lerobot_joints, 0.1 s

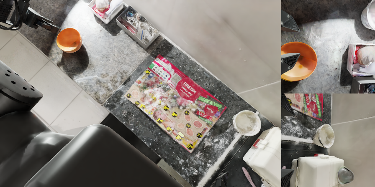R joints 60 -23 -28 -127 -31 12 16, 271 -387 148, 82 14 -56, 14 -99 -4, 103. L joints -12 110 -73 -98 101 3 -13, 221 616 117, 34 -5 -94, 7 -99 8, 48. Camera 163 26 903, 12 11 -99, 68 -73 0
{"right_j1.pos": 60.1, "right_j2.pos": -22.9, "right_j3.pos": -27.6, "right_j4.pos": -127.4, "right_j5.pos": -30.7, "right_j6.pos": 11.8, "right_j7.pos": 15.7, "right_grip.pos": 100, "left_j1.pos": -11.6, "left_j2.pos": 110.1, "left_j3.pos": -73.0, "left_j4.pos": -97.9, "left_j5.pos": 100.7, "left_j6.pos": 3.4, "left_j7.pos": -13.3, "left_grip.pos": 46}

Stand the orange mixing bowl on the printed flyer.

{"right_j1.pos": 60.1, "right_j2.pos": -22.9, "right_j3.pos": -27.6, "right_j4.pos": -127.4, "right_j5.pos": -30.7, "right_j6.pos": 11.8, "right_j7.pos": 15.7, "right_grip.pos": 100, "left_j1.pos": -11.2, "left_j2.pos": 107.9, "left_j3.pos": -73.0, "left_j4.pos": -96.4, "left_j5.pos": 100.2, "left_j6.pos": 3.0, "left_j7.pos": -12.9, "left_grip.pos": 47}
